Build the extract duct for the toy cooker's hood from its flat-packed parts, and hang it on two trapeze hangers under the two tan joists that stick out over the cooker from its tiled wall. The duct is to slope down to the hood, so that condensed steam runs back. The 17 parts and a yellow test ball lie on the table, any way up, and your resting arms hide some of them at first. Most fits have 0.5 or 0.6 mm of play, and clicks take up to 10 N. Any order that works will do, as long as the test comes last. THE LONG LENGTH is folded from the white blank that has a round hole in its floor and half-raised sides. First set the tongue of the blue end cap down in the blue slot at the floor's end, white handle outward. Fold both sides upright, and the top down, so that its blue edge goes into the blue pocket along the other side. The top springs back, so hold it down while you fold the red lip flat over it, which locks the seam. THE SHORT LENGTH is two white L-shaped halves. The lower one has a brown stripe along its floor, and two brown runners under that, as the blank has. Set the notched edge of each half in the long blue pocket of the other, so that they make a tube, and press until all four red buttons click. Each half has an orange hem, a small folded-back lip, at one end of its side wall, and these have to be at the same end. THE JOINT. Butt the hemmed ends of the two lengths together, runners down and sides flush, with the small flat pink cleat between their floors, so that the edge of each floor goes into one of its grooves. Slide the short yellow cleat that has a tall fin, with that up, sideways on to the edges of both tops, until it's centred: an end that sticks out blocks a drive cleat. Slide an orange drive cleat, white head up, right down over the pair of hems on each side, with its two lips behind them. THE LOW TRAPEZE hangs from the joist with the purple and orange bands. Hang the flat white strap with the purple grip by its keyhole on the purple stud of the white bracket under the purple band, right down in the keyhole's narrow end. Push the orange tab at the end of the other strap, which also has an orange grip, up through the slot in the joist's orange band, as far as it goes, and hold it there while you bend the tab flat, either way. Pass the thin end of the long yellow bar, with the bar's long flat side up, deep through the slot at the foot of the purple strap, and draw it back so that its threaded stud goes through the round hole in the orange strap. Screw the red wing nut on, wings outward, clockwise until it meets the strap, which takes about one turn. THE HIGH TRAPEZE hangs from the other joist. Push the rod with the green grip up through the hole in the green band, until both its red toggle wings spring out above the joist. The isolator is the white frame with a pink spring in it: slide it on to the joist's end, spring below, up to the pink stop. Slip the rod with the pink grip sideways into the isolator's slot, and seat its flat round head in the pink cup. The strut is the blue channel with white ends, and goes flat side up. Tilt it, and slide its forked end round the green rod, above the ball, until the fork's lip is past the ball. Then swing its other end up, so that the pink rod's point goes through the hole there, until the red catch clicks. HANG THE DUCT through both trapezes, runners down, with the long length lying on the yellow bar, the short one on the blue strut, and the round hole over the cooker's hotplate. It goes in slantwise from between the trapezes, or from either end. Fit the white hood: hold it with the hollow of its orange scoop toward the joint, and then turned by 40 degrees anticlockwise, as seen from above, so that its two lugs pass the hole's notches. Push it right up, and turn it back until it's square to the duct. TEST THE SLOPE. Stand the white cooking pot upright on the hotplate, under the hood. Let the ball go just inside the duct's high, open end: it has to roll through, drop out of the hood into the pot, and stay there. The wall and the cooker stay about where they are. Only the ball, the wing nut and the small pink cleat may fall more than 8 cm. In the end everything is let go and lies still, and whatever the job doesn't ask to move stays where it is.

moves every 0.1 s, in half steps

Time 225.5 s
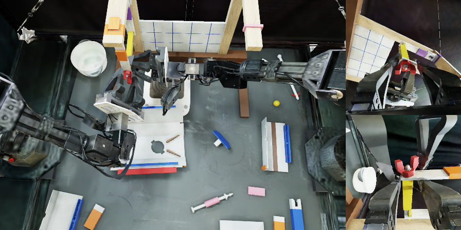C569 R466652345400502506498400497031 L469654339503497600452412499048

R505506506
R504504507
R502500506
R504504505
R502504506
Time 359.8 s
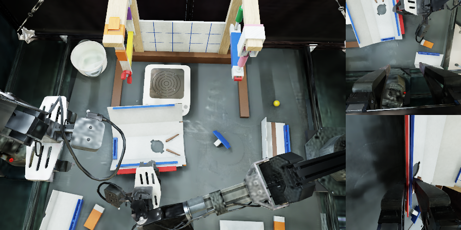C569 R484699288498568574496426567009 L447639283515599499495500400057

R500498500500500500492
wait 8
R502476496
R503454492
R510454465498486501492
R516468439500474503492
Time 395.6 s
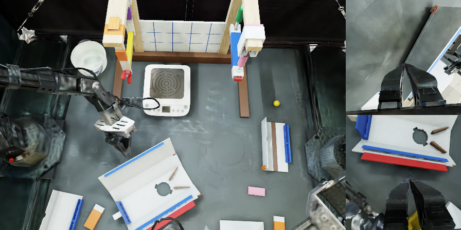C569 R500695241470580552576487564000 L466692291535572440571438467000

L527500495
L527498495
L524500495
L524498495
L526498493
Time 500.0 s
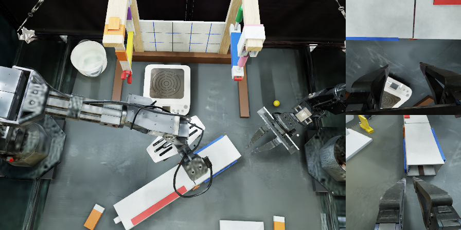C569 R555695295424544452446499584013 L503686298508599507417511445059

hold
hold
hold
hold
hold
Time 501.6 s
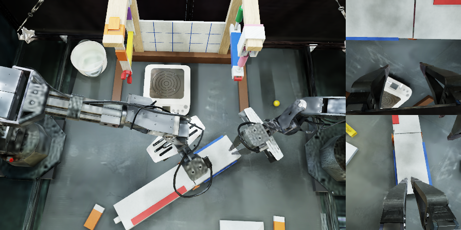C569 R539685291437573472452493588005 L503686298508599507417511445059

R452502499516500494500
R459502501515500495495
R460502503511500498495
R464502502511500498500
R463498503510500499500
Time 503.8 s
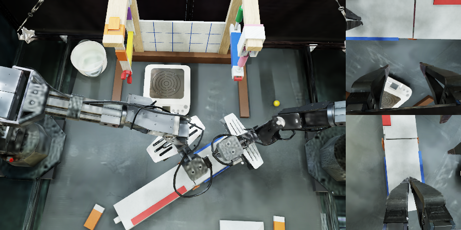C569 R529689291443580482452486587000 L503686298508599507417511445059

R500510500
R500512497
R503516497
R504518499
R507520499499502498500
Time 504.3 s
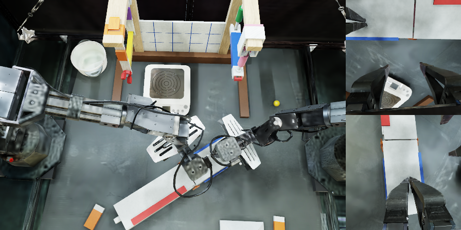C569 R527690291442579482452484587000 L503686298508599507417511445059

R510518499
R511514498
R513512499
R511510498
R514512498
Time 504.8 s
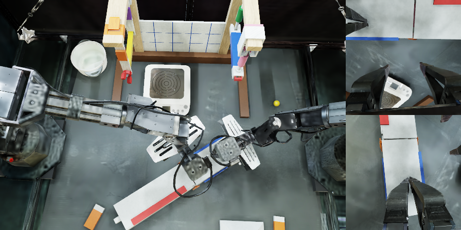C569 R528691291442579482453485587000 L503686298508599507417511445059

R510510499
R504506499
hold
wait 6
R502500499
R504502499
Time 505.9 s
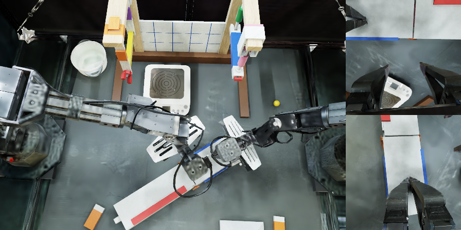C569 R529692291442580482453486587000 L503686298508599507417511445059

hold
hold
R514516498
R519522497
R519522497
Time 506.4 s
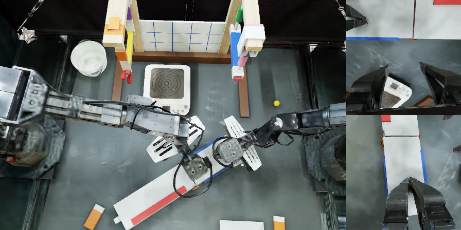C569 R529692291440578483453484587000 L503686298508599507417511445059

R521526497
R524528497499502493500
R526530496499500493500
R526530496499500493500
R529534496498500491500
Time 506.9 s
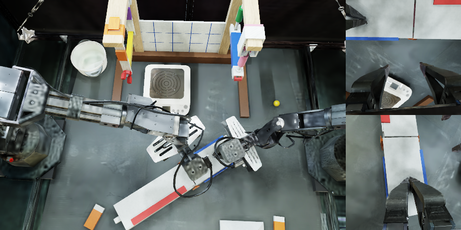C569 R529692291438577483455482587000 L503686298508599507417511445059

R530536495499500490500
R530534495499500490500
R532538494498498489500
R532538494498498489500
R533538495498500489500
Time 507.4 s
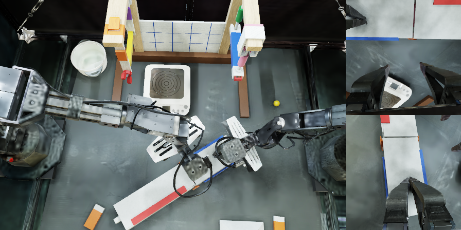C569 R529692291437576484455482587000 L503686298508599507417511445059

R534540494499498487500
R534540494499498487500
R534542494498498486500
R534542494498498486500
R534542494499498487500
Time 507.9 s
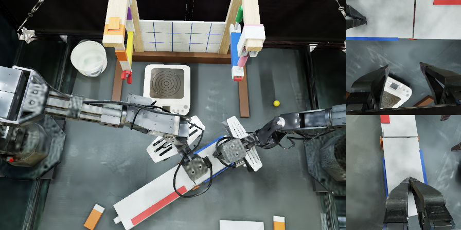C569 R529692291437576484455482587000 L503686298508599507417511445059

R536542495498498486500
R537542494498498486500
R534542494498498486500
R534540494498498486500
R534542494498498486500
R534542494499498487500
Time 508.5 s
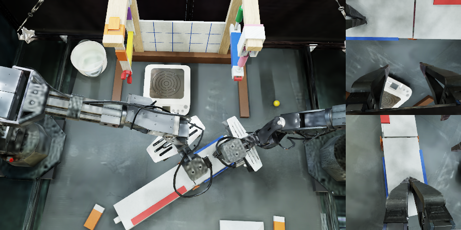C569 R529692291437576484455482588000 L503686298508599507417511445059

R500500500500500500500
hold
R504502499
R506504498
R504504499
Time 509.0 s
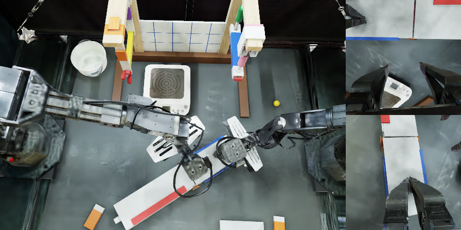C569 R529692291437576484455482588000 L503686298508599507417511445059

R503504500
R503504497
R503504497
R502504499
R502504499
R502504499
R503504497
R503504500
R502504499
R502504499
R502504499
R502492499
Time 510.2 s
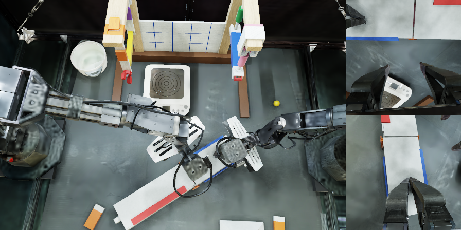C569 R529692291437576484455482588000 L503686298508599507417511445059

R500478500
R500468500
R494458500
R489462502502498506500
R486472502502498506500
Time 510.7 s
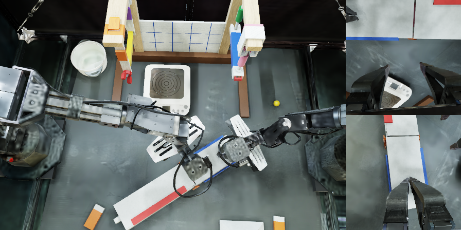C569 R531689290440578483454483587000 L503686298508599507417511445059

R486480502502500506500
R486480502
R486480502
R484480503
R489486502
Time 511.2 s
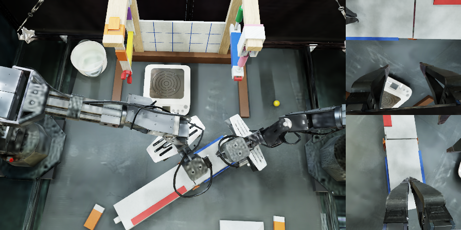C569 R530688290438577484455482587000 L503686298508599507417511445059

R494492502
R496494501
hold
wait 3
R515496487494490500514 L476480494499488498500
R530492474490480501511 L454464487496478498500
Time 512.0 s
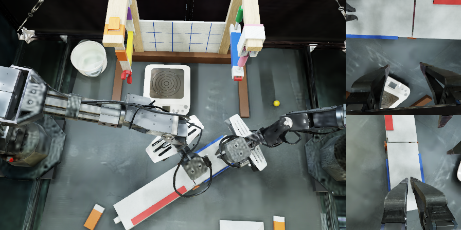C569 R530686289438576480451482586007 L501684298508599507420511441059

R540494470490476501508 L440452483495474497500
R549498468489476499511 L438448477495474497500
R554500464487476498511 L435450477493474498500
R554502464487476498506 L436452479493474498500
R554504464487476498512 L435452480493474498500
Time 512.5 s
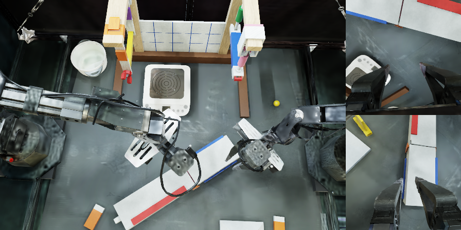C569 R538682281442572463436487576024 L489673294510599505435510425059

R555504463486474496512 L433450478493474498500
R554506464486474496507 L435454480493476498500
R554508464487474498512 L435456480494474500500
R557512461487474498512 L433456478494472500500
R554514461488476495506 L435458480494474500500
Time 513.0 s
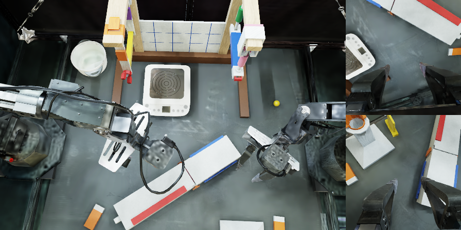C569 R548681274450568447422492562044 L475661290512599502453507412059

R554518461486476496505 L438458480495476497500
R558524460486474496505 L435458480494474500500
R555526463486474496500 L436460481494474500500
R554534461485474495500 L436462481494474502500
R557540459485474495500 L435460483496474501500
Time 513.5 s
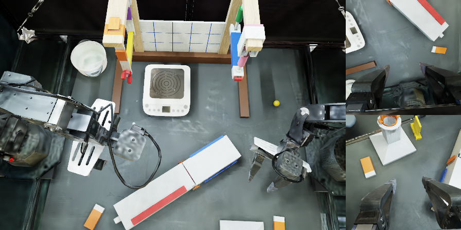C569 R557684266462564433411494545049 L462649286515599500474503404059

R557540459485476495500 L437462483496476501500
R555540460483476493500 L439464482496476501500
R558542460483476493500 L439464484496472501500
R558540460485476492500 L442464485496474501500
R543528470488486492500 L465478490498486501500
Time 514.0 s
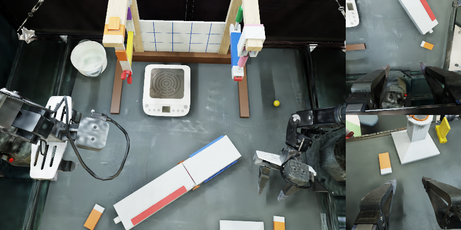C569 R565692260475558423404496528049 L448640283516599498494499400059

R543526470489486494500 L488494495
R546526468488482495500
R549528465488482492500 L506506500
R543522470491486492500 L506504500
R541518475491488492500 L507504499
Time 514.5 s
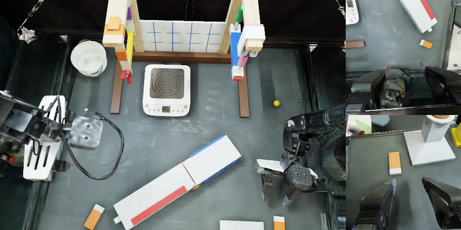C569 R569696256483555418402497518049 L446639283516599498495499400059

R538516477492490494500 L504504499
R537514478492492494500 L503504500
R537512478491492492500
R535512480491492492500
R537512478492492494500
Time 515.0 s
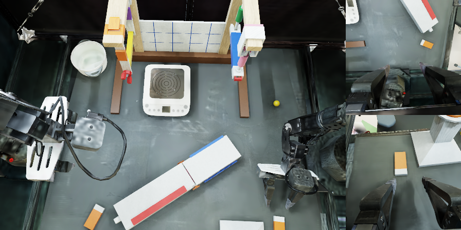C569 R572698254487553416401497513049 L447639283515599499495499400059

R535510480492492494500
R532508482493494492500
R528502486493496492500
R526502488496496493500
R525502489496498493500
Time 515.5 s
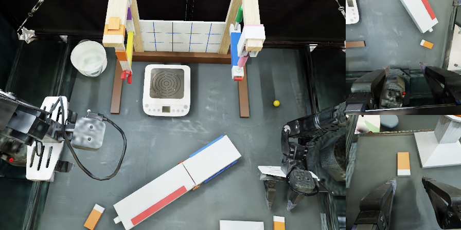C569 R573699253490552415401497510049 L447639283515599499495499400059

R525502489495498494500
R520502493495498494500
R512500495
R506500498
hold
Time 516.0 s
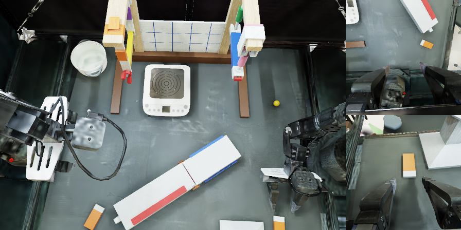C569 R576699251492550414400500509049 L447639283516599499495499400059

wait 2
R498508491501502502500
R493516482
R493512485
R494512484
R490512485
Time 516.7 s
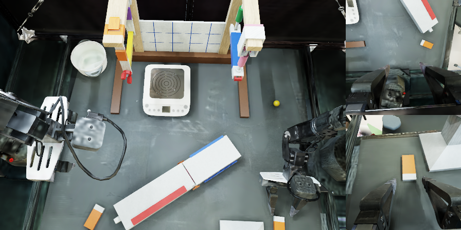C569 R575702248491550414401500510049 L447639283516599499495499400059

R491514484503502500500
R491510489
R492508491
R494508490
R494510487
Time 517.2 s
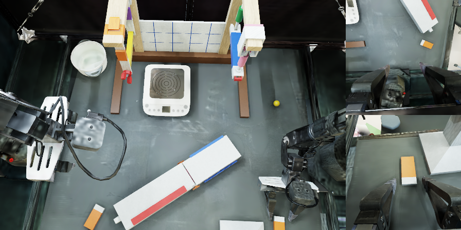C569 R575704245490551414401500511049 L447639283516599499495499400059

R494510487
R494508490
R493504495
R494502500
R496502501
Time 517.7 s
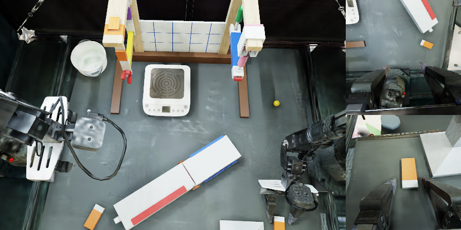C569 R574704244491551414401500511049 L447639283516599499495499400059

hold
R496502501
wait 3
R497502500501500502466
R497500500501500502466
R496502501501500502479
R497502503500500500488
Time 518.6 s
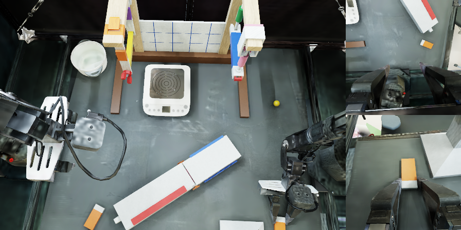C569 R575704243491550414401500511028 L447639283516599499495499400059

R497500503500500500488
R497502503501500502488
R497500503
R497500503
R497502503
R497502503
R497502503
hold
R497502503
hold
R496500501
hold
R495480504 L517504474490500495500
R492460507 L533508447478500490500
R490450506 L540508439474500488500
R477446520 L541506435471498488500
R464444532 L542508432470496489500
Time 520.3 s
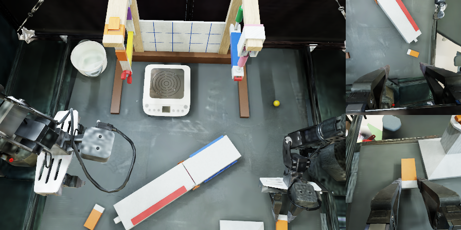C569 R573697246492552415401501510028 L455640272523596483495483402059

R461450534 L537506439472498490500
R451460532505504512490 L537504439472496490500
R441468530510508521490 L541504435470494489500
R446474523510508521490 L534504444472494492500
R439476521513512524490 L536498444471490491500
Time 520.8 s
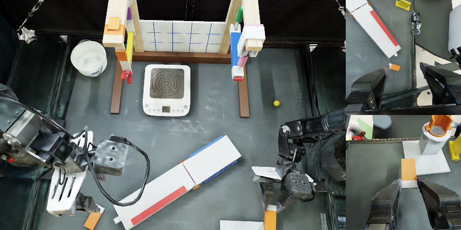C569 R564692252484555418401491513028 L464640258532588464496463407059

R429476522515514529490 L541494440467488492500
R442478516514512525490 L533496453473490494500
R437472515514512528490 L533496453472488495500
R426464519518514532490 L541492446468484494500
R439468516511512525490 L530494461476488494500
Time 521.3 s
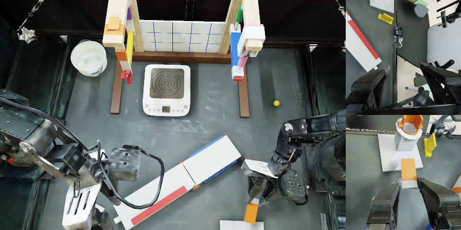C569 R551688256466560428406471520028 L473638247541576449502443418059

R439462518511514525490 L531492462475488495500
R430454524515516529490 L538490462471484494500
R441456517512514526490 L532492470475486495500
R442450519512516526490 L532492472476484497500
R433442524512518529490 L536490471473480497500
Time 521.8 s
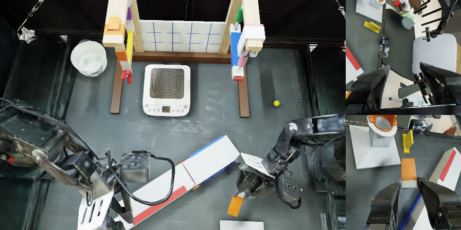C569 R540682261449561439415453525028 L481635240550564441509429430059

R439444521510516526490 L530492477476484497500
R442440524508518525490 L531492481476484497500
R439430527511520528490 L537492484475480498500
R444432524510518526490 L532492485477482498500
R447426528510520526490 L532494488477480498500
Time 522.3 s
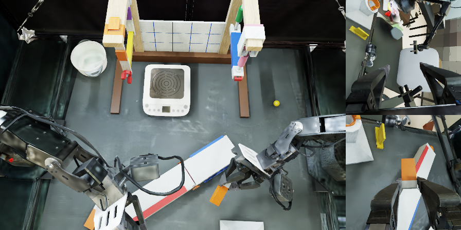C569 R530673267432556453428438530028 L489633236560552438516417446059

R447420530510522526490 L535496491477478498500
R450422531508522525490 L532498494480480499500
R452418531505522524490 L533500498479478500500
R454410532505524524490 L535498501476474500500
R463420527503520521490 L531500502480478501500
